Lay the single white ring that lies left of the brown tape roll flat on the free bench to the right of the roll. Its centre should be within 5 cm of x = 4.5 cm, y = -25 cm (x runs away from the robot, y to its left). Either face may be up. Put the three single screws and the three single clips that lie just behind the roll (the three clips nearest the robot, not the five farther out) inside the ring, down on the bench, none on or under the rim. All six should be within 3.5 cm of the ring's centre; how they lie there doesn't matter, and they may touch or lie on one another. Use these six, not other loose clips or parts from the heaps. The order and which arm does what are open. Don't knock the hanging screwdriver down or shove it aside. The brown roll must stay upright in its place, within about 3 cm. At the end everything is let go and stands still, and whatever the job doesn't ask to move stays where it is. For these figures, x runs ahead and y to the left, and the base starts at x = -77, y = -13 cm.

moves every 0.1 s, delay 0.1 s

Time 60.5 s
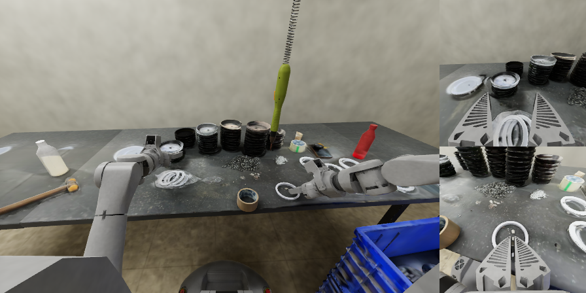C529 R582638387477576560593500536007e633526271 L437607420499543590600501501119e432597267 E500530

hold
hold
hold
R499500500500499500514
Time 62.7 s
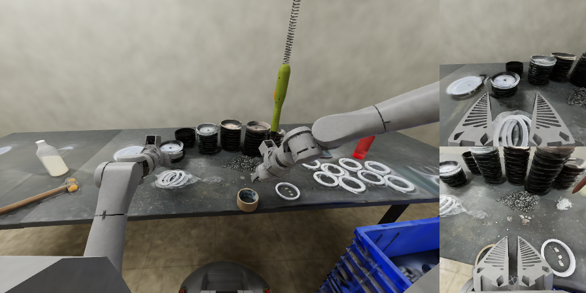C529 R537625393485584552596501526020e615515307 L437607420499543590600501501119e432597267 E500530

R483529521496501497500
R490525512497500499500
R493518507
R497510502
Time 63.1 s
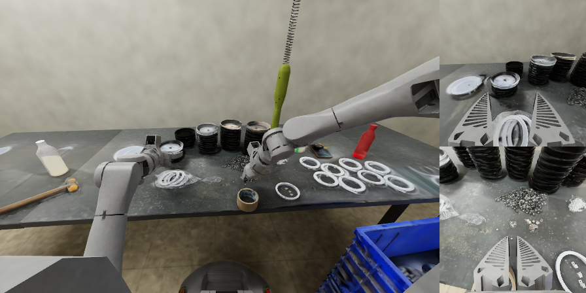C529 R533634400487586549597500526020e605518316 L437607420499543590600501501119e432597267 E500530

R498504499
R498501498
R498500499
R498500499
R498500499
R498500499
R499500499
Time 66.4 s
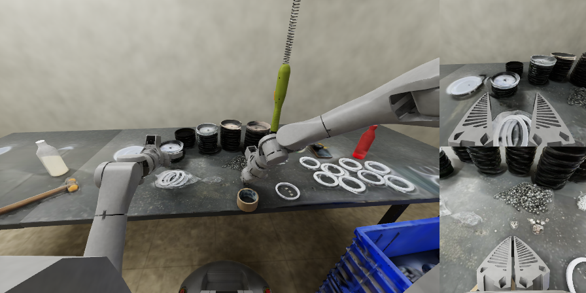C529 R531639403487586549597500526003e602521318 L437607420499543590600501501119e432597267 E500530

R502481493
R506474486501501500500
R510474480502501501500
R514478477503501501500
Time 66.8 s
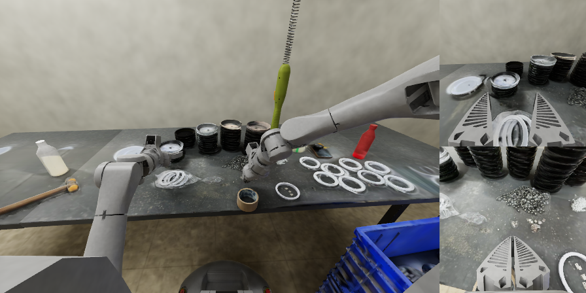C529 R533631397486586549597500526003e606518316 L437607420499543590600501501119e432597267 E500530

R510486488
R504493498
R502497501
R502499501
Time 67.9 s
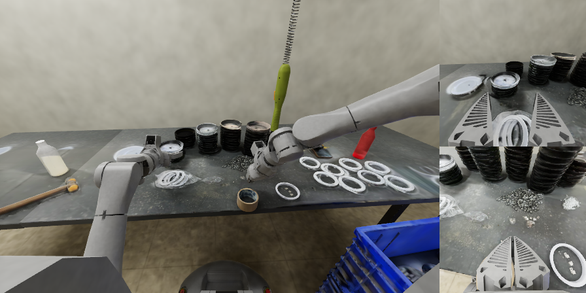C529 R535628394487585551597500525003e612515310 L437607420499543590600501501119e432597267 E500530

hold
R507495490
R514490481501501500500
R528491479
R539496480
R545503489
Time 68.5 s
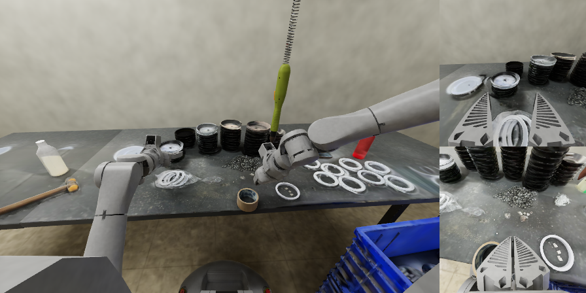C529 R547626386488585552597499525003e619515302 L437607420499543590600501501119e432597268 E500530

R547506499498500501500
R548509504
R549509507498500500500
R539511505
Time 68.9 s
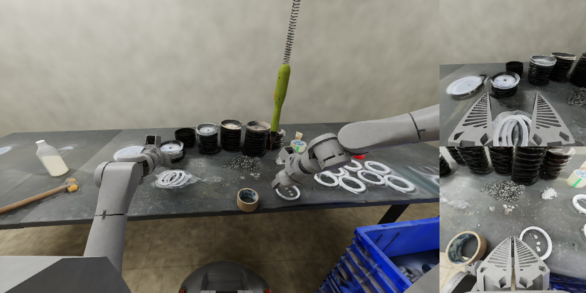C529 R565630386486586550597500526003e627516291 L437607420499543590600501501119e432597267 E500530

R531511505
R520512502
R514512501498500500500
R508512499
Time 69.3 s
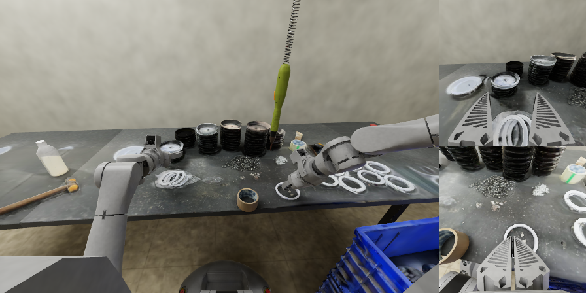C529 R574634388487586549597500525003e629518288 L437607420499543590600501501119e432597267 E500530

R505511498
R502509498
R502507499
R501506500
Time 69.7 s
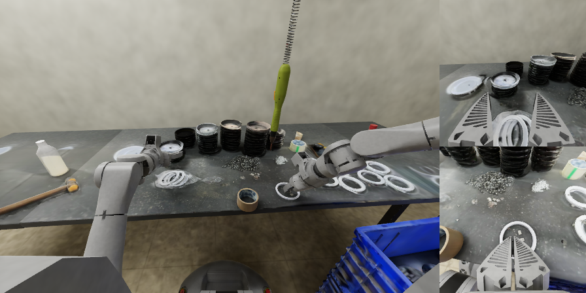C529 R576637387487587548597500526003e629519288 L437607420499543590600501501119e432597267 E500530

R500505500
R500503499
hold
hold
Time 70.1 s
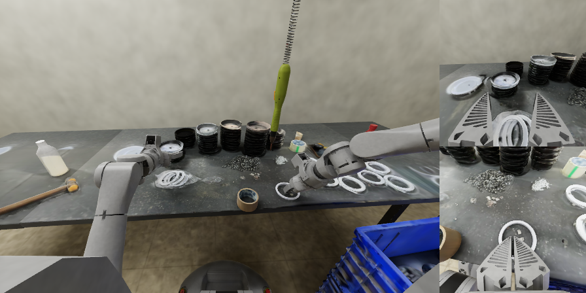C529 R576638387487587548597500526003e628519288 L437607420499543590600501501119e432597267 E500530

hold
R499501500500500500514
R500501500500500500509
hold
hold
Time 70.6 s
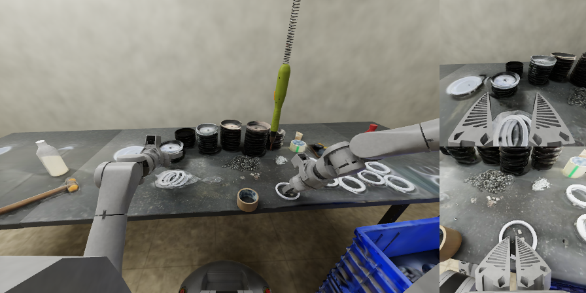C529 R576639387487587548597500526012e629519288 L437607420499543590600501501119e432597267 E500530

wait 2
R500495500
R500489500
R489484497500499500500
R479482495500498500500
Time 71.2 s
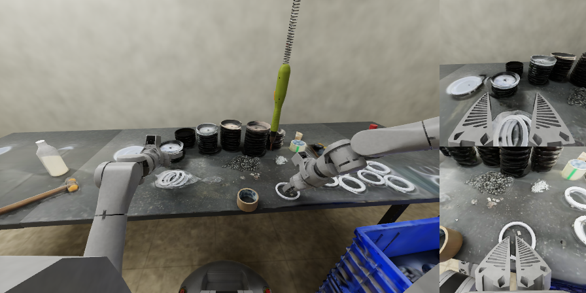C529 R575636387487587548597500526012e628518289 L437607420499543590600501501119e432597268 E500530

R463481493501497500507
R452481492501496501507
R446481492501495501500
R447481493501495500500
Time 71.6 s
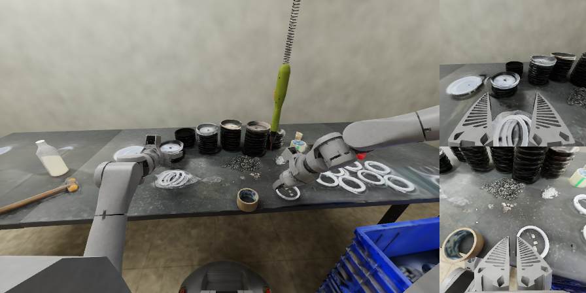C529 R558628385484586549595500531018e625514293 L437607420499543590600501501119e432597267 E500530

R447485500500495500500
R448488508500495500500
R454499520500495499500
R457508528499496499500
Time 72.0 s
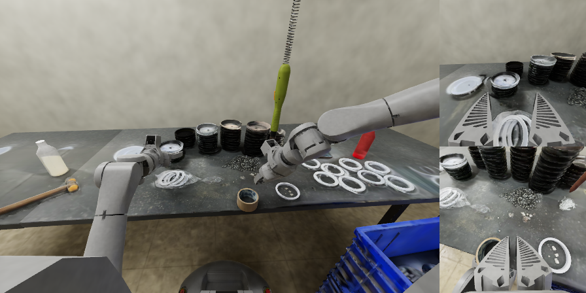C529 R538622389481585549593500537018e616512306 L437607420499543590600501501119e432597267 E500530

R458517529498496499500
R459522527498495499500
R467523520498496499500
R474522514498497500500
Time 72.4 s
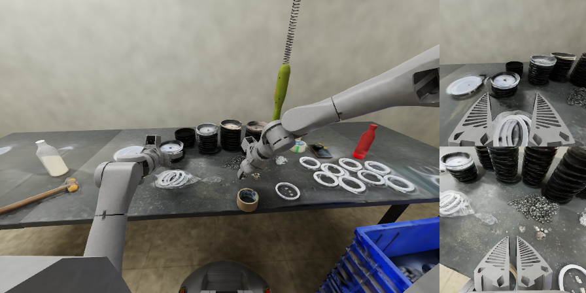C529 R523629402479586547591499542018e602514318 L437607420499543590600501501119e432597267 E500530

R483518508
R489515505
R494508501
R496503499
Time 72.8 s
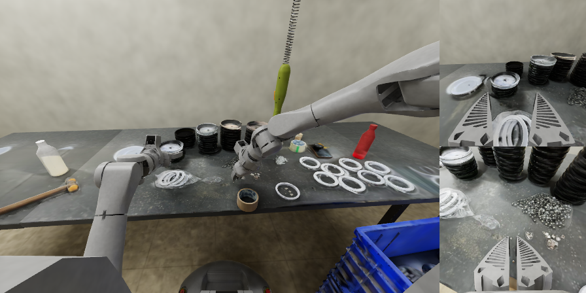C529 R519635405478587545590500543018e596518322 L437607420499543590600501501119e432597267 E500530

R497499499
R497499499
R497499499
R498499499
R498499499
R497499499
R497499499
R498499499
R498499499
R497499499
R497499499
R496503502
R495507504
R495509504
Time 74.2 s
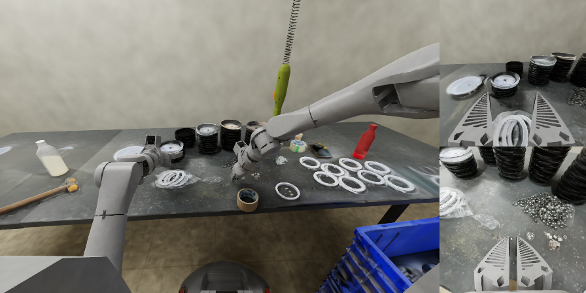C529 R518636406478587545590500543018e594520323 L437607420499543590600501501119e432597267 E500530

R495508504
R495505503
R496503502
R496501501
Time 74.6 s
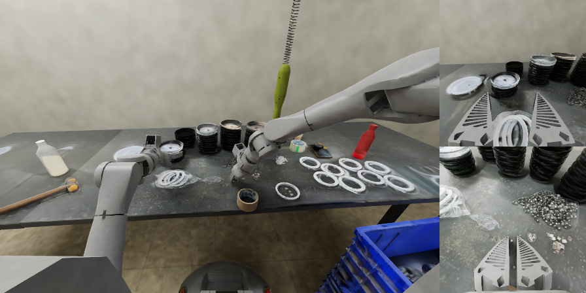C529 R518639407479587545590500543018e593522323 L437607420499543590600501501119e432597267 E500530

R496501501
R497500501
R498500500
R498500499
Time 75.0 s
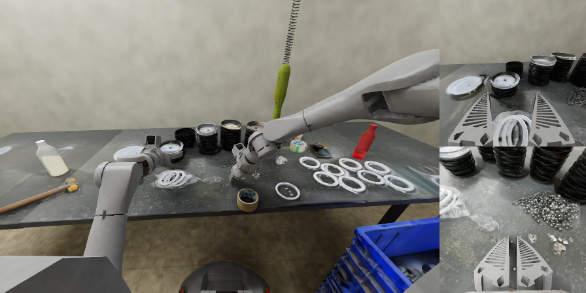C529 R517639407478587545590500543018e592522324 L437607420499543590600501501119e432597268 E500530

R498500499
R498500499500500500495
R498500499500500500495
R498500499500500500495
R499500499500500500495
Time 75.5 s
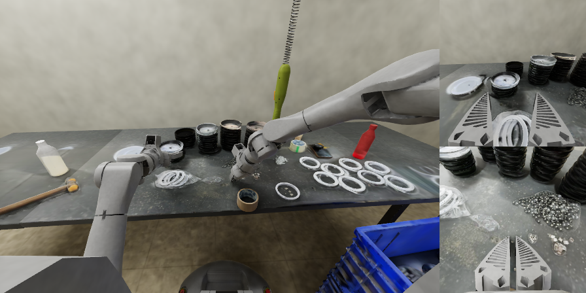C529 R517639407478587545590500543012e592522324 L437607420499543590600501501119e432597268 E500530

R499500500500500500495
R499500500500500500495
hold
hold
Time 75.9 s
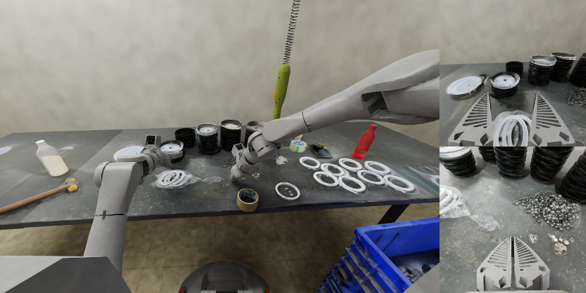C529 R517639407478587545590500543003e592522324 L437607420499543590600501501119e432597268 E500530

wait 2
R500495500500500500508
R500490500
R503484496
R506480493
R512482490
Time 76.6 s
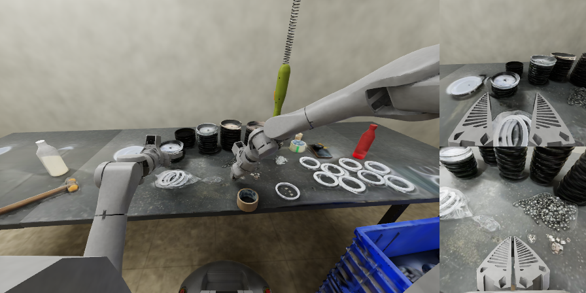C529 R518635406478586545590500543003e594519323 L437607420499543590600501501119e432597268 E500530

R515486488
R515490489
R512491492501500500500
R508493495
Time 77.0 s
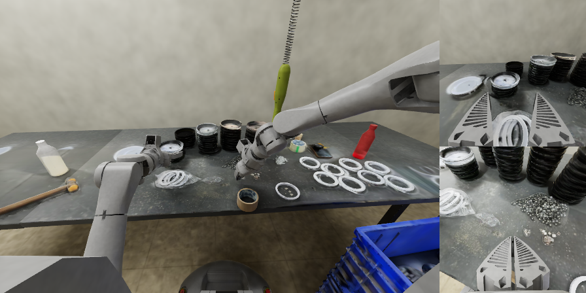C529 R522631402478586545590500543003e600516320 L437607420499543590600501501119e432597268 E500530

R507495496
R507496496
R507496496
R506496496
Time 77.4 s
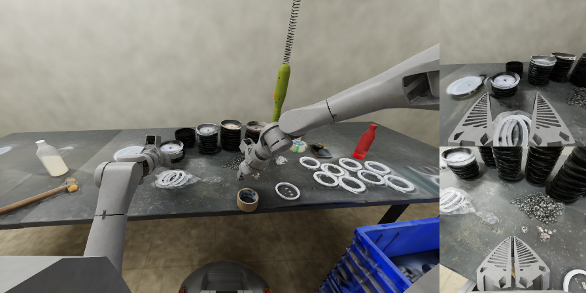C529 R524629400478586545590500543003e603514318 L437607420499543590600501501119e432597268 E500530

R506496496501501500500
R506496496
R504497497
R503498499
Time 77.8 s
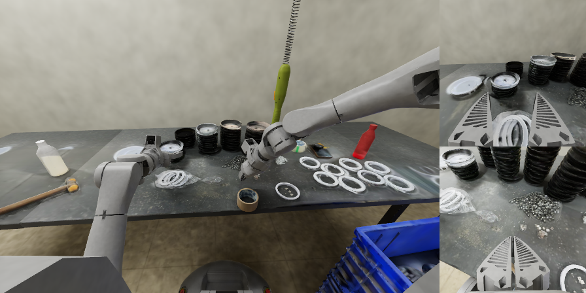C529 R526628398478586546590500543003e605514316 L437607420499543590600501501119e432597268 E500530

R502499500
R502499500
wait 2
R511494491501500501500
R521489482
R532487473502501501500
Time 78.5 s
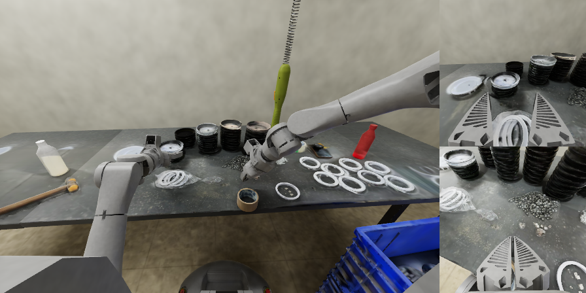C529 R530627394478586546590500543003e611513311 L437607420499543590600501501119e432597268 E500530

R540486469
R546494476
R550501487
R551509499499500501500
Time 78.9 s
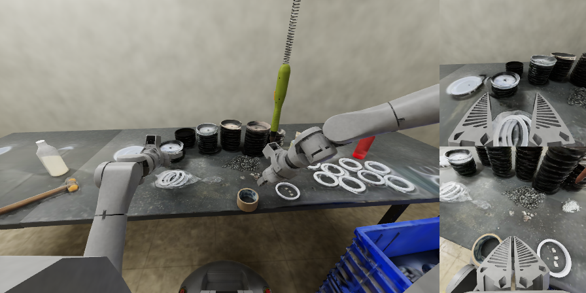C529 R549626384478585548590499543003e623512298 L437607420499543590600501501119e432597268 E500530

R550511511498500500500
R548513515
R541515512498500499500
R529515507
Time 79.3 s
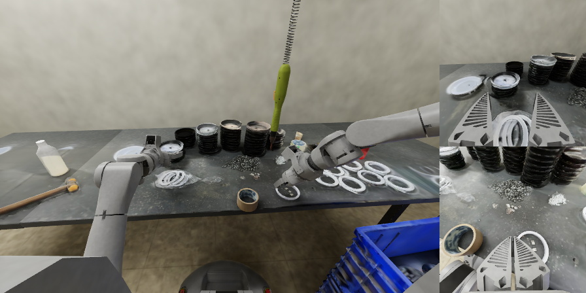C529 R567631389477586546590500544003e627515291 L437607420499543590600501501119e432597268 E500530

R522515503
R512514500
R508511501
R504509500
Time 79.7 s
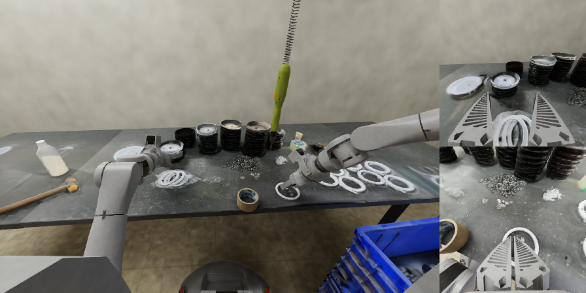C529 R573636391478586545590500543003e627516291 L437607420499543590600501501119e432597268 E500530

R502508499
R501506499
R500505499
R500503499
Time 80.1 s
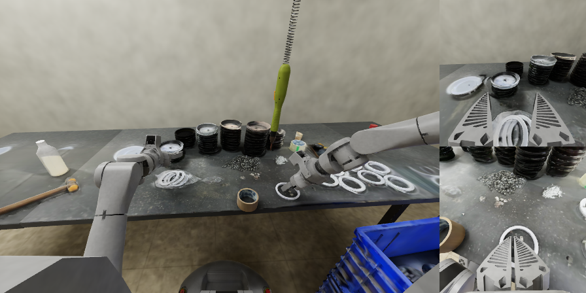C529 R574638391478586545590500543003e627517291 L437607420499543590600501501119e432597268 E500530

hold
hold
hold
R500500500500500500514
R500500500500500500509
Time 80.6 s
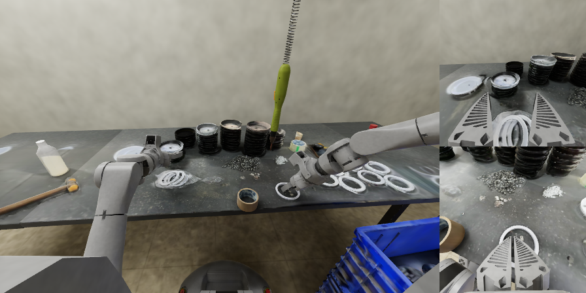C529 R574639391478586545590500543008e627517291 L437607420499543590600501501119e432597268 E500530

R500501499
hold
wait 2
R500495499
R500489500
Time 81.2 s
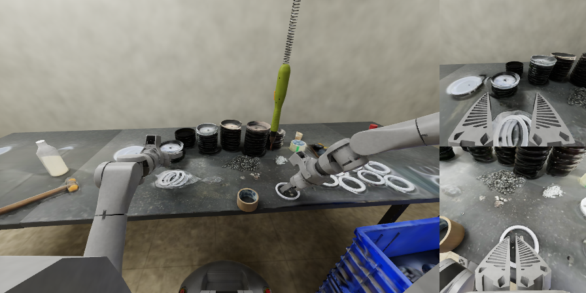C529 R574638390478586545590500543012e627517291 L437607420499543590600501501119e432597268 E500530

R490483495499500500500
R480480490
R465478484498501499506
R455477480497501499506
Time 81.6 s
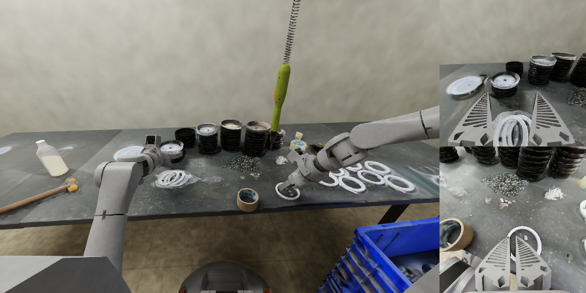C529 R567632387480587544591500542014e626514292 L437607420499543590600501501119e432597268 E500530

R449478479497499499500
R449479482497499498500
R448484497496499498500
R449489511496499498500
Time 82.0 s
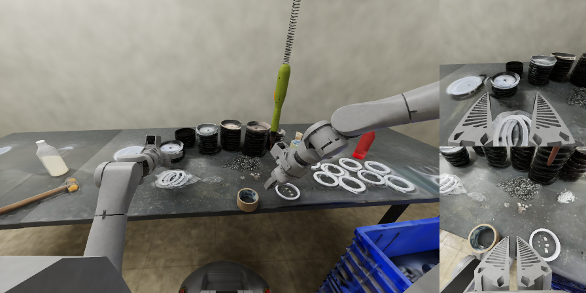C529 R546623381481590539591501542017e619509301 L437607420499543590600501501119e432597268 E500530

R458501521496500497500
R464509525495500497500
R472517517495500497500
R474521508496499498500
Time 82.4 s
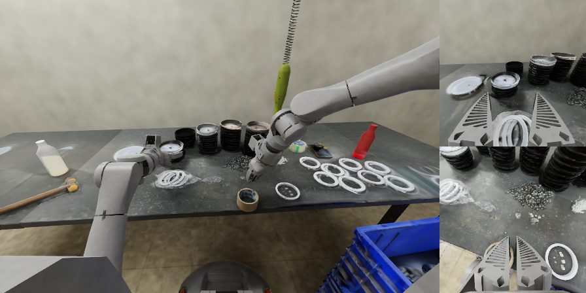C529 R532625391484592535591500541017e604507315 L437607420499543590600501501119e432597268 E500530

R481522501497499498500
R486520498497500499500
R490516499
R493513501
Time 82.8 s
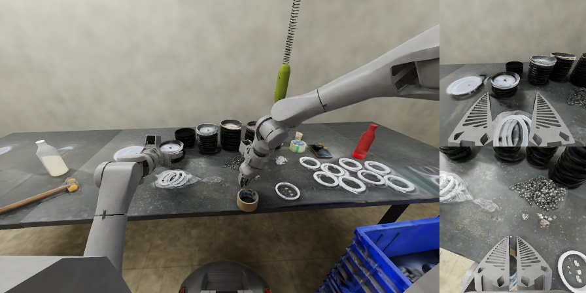C529 R527633391486594532591500541017e596511321 L437607420499543590600501501119e432597268 E500530

R495506500
R496501500
R497499501
R497498501
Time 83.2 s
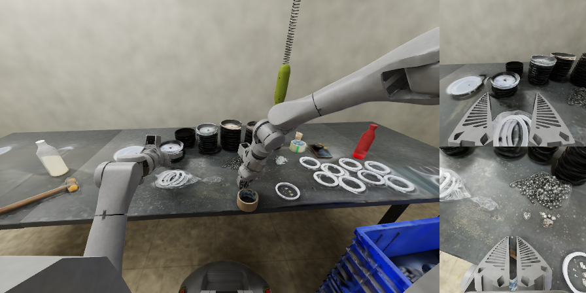C529 R526635391486594531591500541017e595513322 L437607420499543590600501501119e432597268 E500530

R497498501
R497498500
R497498500
R497498500
R497498500
R497498500
R498499500
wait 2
R498504502
R497509503
R498510504
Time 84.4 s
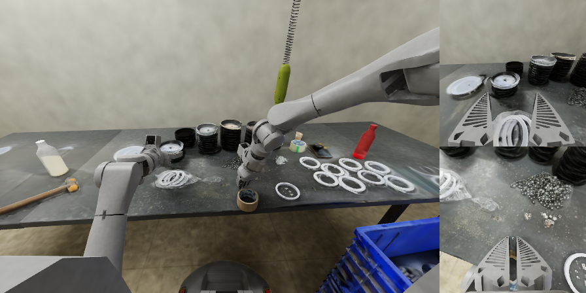C529 R525636392486594531591500541017e594513322 L437607420499543590600501501119e432597268 E500530

R499509504
R499507503
R499506502
R500504502
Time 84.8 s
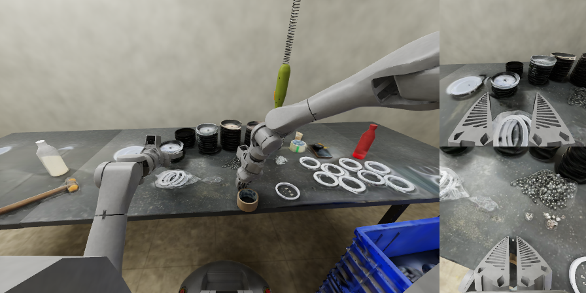C529 R525639393486594531591500541017e593515323 L437607420499543590600501501119e432597268 E500530

R500502502
R500501502
hold
hold
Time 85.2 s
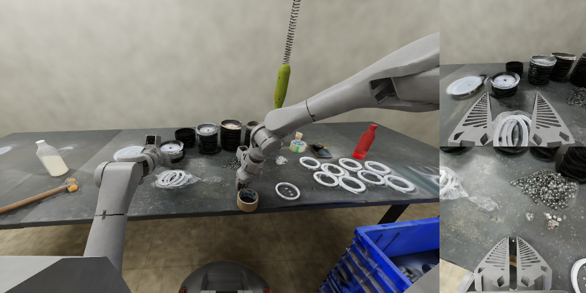C529 R524640393486594531591500541017e593516323 L437607420499543590600501501119e432597268 E500530

hold
R501500500500500500495
R501500500500500500495
R500500500500500500495
R500500500500500500495
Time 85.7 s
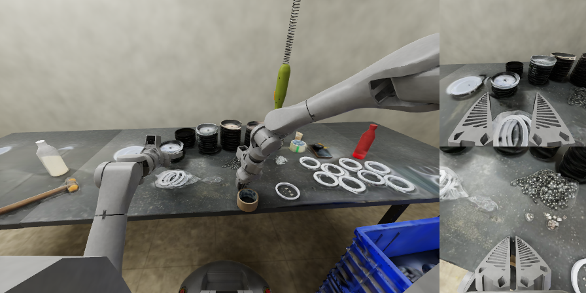C529 R524640393486594531591500541011e593516323 L437607420499543590600501501119e432597268 E500530

R501500500500500500495
R501500500500500500495
hold
hold
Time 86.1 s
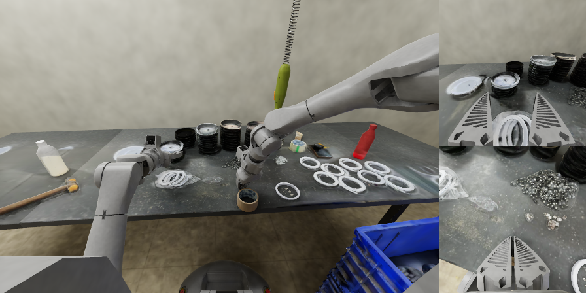C529 R524640393486594531591500541003e593516323 L437607420499543590600501501119e432597268 E500530

hold
R501496500500500500508
R500491500
R502483499
R505477499
R509476499501500500500
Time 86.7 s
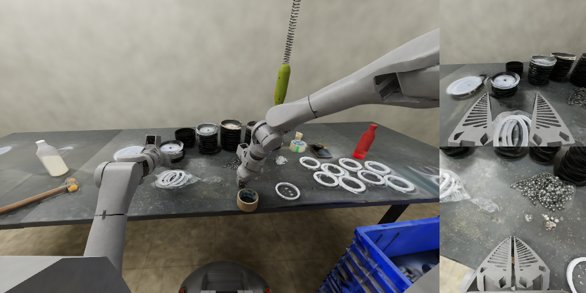C529 R525634393485594531591501541003e595513322 L437607420499543590600501501119e432597268 E500530

R511477498502500501500
R509486498
R506495500
R503500500
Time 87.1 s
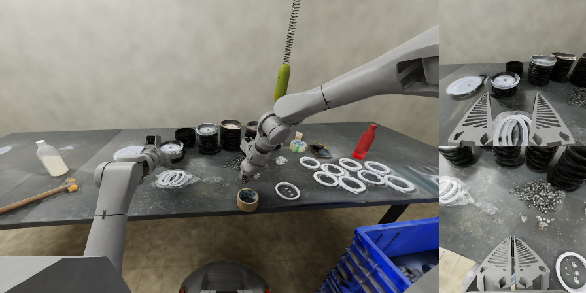C529 R527628393484593532591501541003e598509320 L437607420499543590600501501119e432597268 E500530

R503500500
R503500500
hold
hold
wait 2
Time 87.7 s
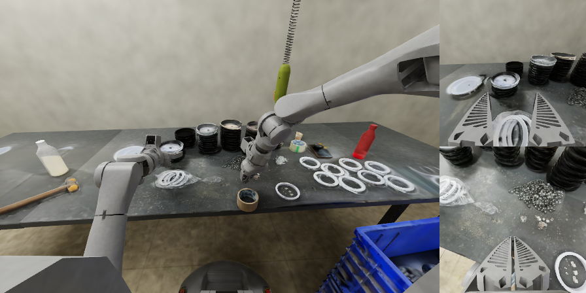C529 R528628393484593533591501541003e599509319 L437607420499543590600501501119e432597268 E500530

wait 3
R509492495502501500500
R517483490503501501500
R525482480504501502500
R531486472504501502500
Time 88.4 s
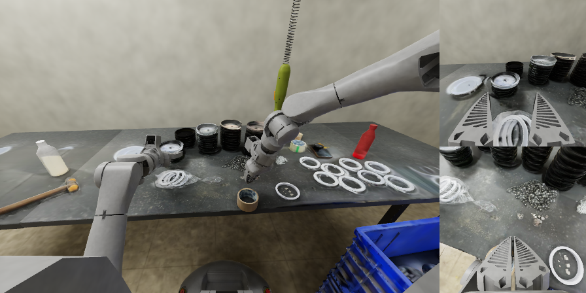C529 R535625388485592536591499541003e607507313 L437607420499543590600501501119e432597268 E500530

R536497473503501503500
R541505480503501503500
R544511493
R545511505499500501500
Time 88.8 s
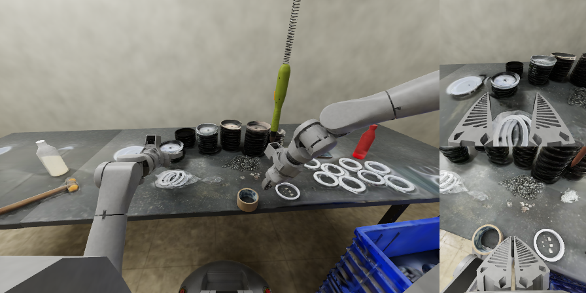C529 R552627379482590539591500541003e620508301 L437607420499543590600501501119e432597268 E500530

R547511516497500499500
R546511521496500499500
R536512522496500498500
R527514519496501498500
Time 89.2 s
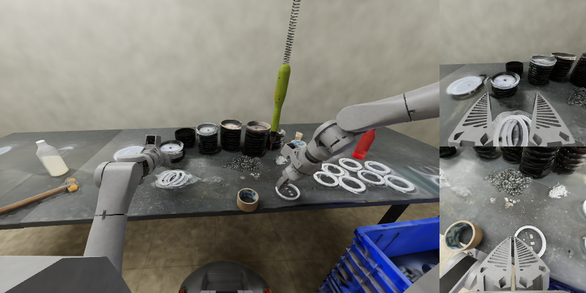C529 R570631387484592535591500541003e622510298 L437607420499543590600501501119e432597268 E500530

R514513515497500498500
R508513511497499499500
R502512507
R502510504498500499500
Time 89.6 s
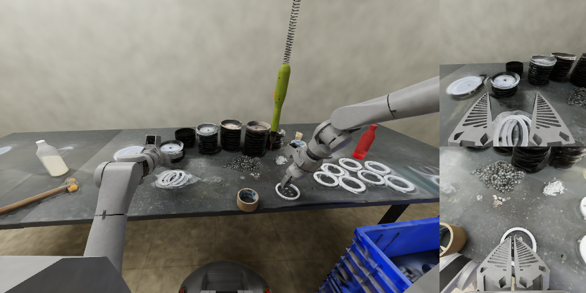C529 R574636393485594532591500541003e619511303 L437607420499543590600501501119e432597268 E500530

R499508502
R497506501
R497505500
R496503500
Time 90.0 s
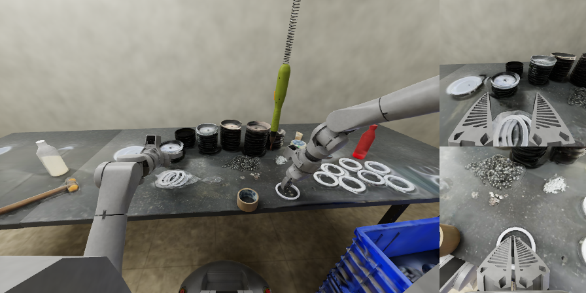C529 R575639393487594531591499541003e617513305 L437607420499543590600501501119e432597268 E500530

R496501501
R496500501
R496499501
R497499501
R497499501
R497499501
R497499501
R497499501
R497500500
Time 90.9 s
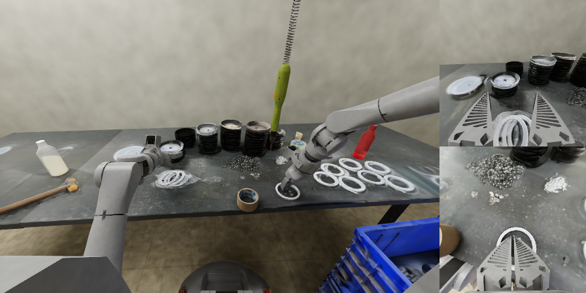C529 R575639393486594531591500541003e617513305 L437607420499543590600501501119e432597268 E500530

R498500500
hold
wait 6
R500500499500500500514
R500500500500500500509
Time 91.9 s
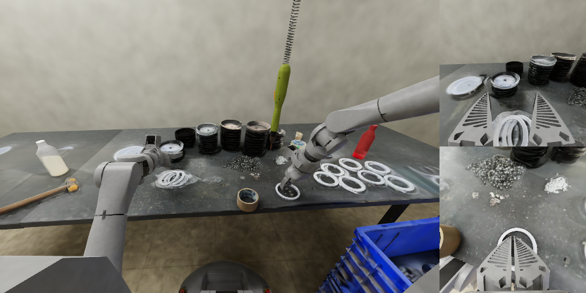C529 R574639393486594531591500541008e617513305 L437607420499543590600501501119e432597268 E500530

hold
hold
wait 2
R500495499
R500489499
